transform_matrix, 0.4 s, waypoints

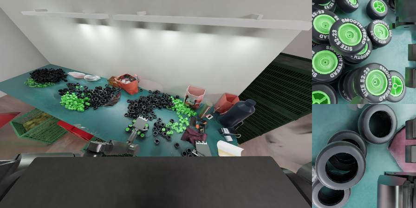R 268 -372 42, 0 0 -100, -77 64 0, 55, tips -59 -59 141, -73 -122 139, -49 -141 138, -6 -90 64. L 483 120 92, 0 0 -100, 100 9 0, 53, tips -58 80 131, -65 138 125, -45 167 129, -11 105 32. Base. Camera 59 -1 912, 66 -1 -75, 0 -100 0
right matrix: -0.642 -0.767 0.004 0.268 -0.767 0.642 0.005 -0.372 -0.006 0.000 -1.000 0.042; gripper: 0.055; thumb: -0.059 -0.059 0.141; index: -0.073 -0.122 0.139; middle: -0.049 -0.141 0.138; ring: -0.006 -0.090 0.064
left matrix: -0.089 0.996 0.000 0.483 0.996 0.089 -0.003 0.120 -0.003 -0.001 -1.000 0.092; gripper: 0.053; thumb: -0.058 0.080 0.131; index: -0.065 0.138 0.125; middle: -0.045 0.167 0.129; ring: -0.011 0.105 0.032
base: 0.000 0.000 0.000

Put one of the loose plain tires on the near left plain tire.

right matrix: -0.641 -0.767 0.002 0.267 -0.767 0.641 0.004 -0.372 -0.005 0.001 -1.000 0.033; gripper: 0.057; thumb: -0.059 -0.060 0.141; index: -0.072 -0.121 0.139
left matrix: -0.088 0.996 0.000 0.483 0.996 0.088 -0.003 0.120 -0.003 0.000 -1.000 0.083; gripper: 0.057; middle: -0.045 0.166 0.129
